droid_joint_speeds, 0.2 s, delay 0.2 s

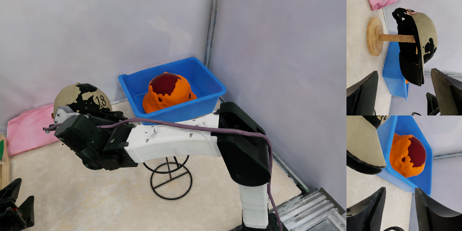R joints 54 106 83 -10 63 -33, 394 -48 252, 94 -22 -26, 11 -51 86, 39. L joints -7 61 7 45 -2 -91, 324 239 163, 99 -8 -15, 15 -1 99, 69. Camera -114 -7 736, 65 -30 -70, -42 -91 -1

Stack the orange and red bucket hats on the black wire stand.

[-0.39, -0.08, -0.04, 0.03, -0.48, 0.22, 0.73, 0.00, 0.00, 0.00, 0.00, 0.00, 0.00, 0.23]
